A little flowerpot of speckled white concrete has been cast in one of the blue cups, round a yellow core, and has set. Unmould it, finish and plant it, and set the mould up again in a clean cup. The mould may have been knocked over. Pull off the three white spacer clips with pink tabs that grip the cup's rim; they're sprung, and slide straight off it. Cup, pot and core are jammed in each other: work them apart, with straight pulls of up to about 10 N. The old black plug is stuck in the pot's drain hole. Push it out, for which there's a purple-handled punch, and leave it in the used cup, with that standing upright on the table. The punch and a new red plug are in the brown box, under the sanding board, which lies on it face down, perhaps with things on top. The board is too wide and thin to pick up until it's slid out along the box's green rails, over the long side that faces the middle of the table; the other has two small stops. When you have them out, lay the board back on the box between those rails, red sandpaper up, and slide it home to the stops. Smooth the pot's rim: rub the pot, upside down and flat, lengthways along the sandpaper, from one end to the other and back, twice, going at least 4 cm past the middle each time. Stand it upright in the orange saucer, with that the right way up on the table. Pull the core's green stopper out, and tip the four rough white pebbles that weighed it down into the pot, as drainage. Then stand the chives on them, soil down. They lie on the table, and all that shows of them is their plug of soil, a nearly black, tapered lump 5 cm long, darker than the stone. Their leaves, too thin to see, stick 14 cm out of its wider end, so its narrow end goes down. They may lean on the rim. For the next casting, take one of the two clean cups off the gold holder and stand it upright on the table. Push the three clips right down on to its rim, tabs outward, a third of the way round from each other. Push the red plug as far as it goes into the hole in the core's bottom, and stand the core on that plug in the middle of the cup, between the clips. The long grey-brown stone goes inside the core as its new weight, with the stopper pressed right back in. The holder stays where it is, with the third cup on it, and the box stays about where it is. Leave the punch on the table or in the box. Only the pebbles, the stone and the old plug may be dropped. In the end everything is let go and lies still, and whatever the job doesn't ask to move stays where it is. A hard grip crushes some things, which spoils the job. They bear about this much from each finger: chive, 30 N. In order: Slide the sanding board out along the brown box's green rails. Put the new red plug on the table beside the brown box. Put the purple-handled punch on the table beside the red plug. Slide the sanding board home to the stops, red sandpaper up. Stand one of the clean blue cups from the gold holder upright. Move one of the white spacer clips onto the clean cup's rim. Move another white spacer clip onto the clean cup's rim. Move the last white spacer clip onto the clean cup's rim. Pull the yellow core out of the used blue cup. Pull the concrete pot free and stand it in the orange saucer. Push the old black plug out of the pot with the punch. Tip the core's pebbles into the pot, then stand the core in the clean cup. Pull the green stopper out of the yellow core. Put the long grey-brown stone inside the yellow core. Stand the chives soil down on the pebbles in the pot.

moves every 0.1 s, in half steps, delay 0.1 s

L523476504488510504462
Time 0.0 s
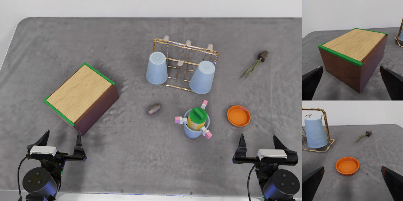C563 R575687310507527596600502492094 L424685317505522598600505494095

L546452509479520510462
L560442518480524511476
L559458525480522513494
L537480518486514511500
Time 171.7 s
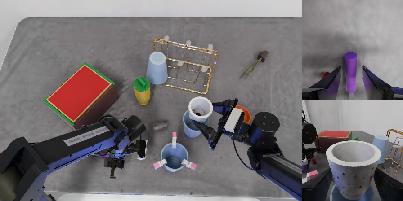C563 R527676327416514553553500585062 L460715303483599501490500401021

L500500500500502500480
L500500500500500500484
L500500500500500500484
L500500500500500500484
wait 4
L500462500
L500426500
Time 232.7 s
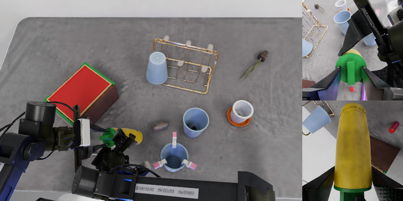C563 R465672309488551585435561455055 L463666305574564521507524403034

hold
hold
L500500500500500498466
L500500500500500498466
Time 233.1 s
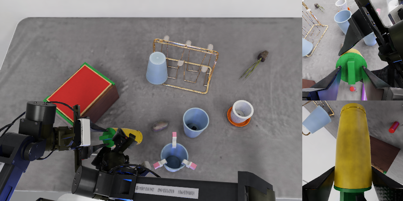C563 R465672309488551585435561455055 L463666305574564521507525403027

L500500500500500498481
L500500500500500498491
L500498500500500498491
L500498500500500500491
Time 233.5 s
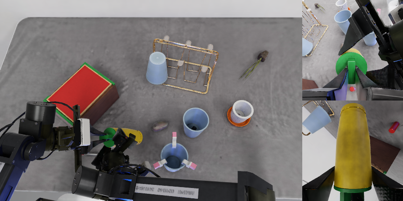C563 R465672309488551585435561455055 L463666305574564521507524403011

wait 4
L495492497
L491486495
L485478492
R506504501 L480472491
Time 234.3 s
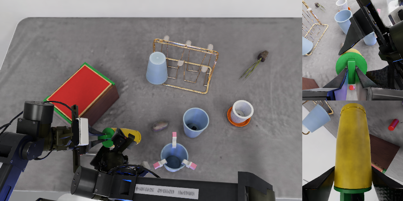C563 R464671309487550586434560455055 L461664304573564521508523403011

R508506501 L471460485
R502504498 L464452480
R497500496 L481468481
R498498498 L498490486498506498491
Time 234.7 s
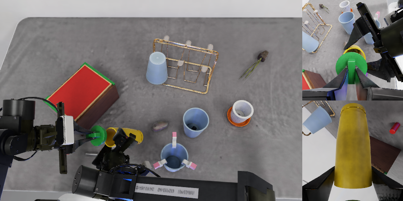C563 R466672309489551585435561455055 L456657303573564523509525403011

R498498498 L503500493
L503498495
L503496495
L504496497
